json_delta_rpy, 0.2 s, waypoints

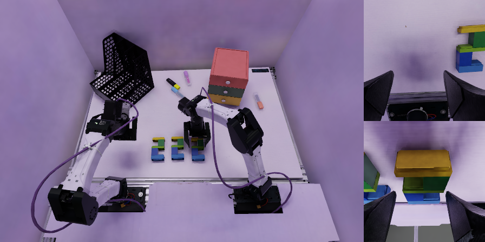R 230 -44 42, -16 -2 -99, 1 -100 1, 74. L 226 277 150, 49 -2 -87, -5 -100 0, 74. Camera -185 8 952, 52 2 -86, 0 -100 -2

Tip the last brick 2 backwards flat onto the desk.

{"right": {"position": {"x": -8.3, "y": 14.9, "z": 50.6}, "rotation": {"roll": 0.6, "pitch": -7.2, "yaw": -0.2}}, "left": {"position": {"x": -0.1, "y": -0.1, "z": 0.5}, "rotation": {"roll": 0.0, "pitch": -0.1, "yaw": 0.0}}}
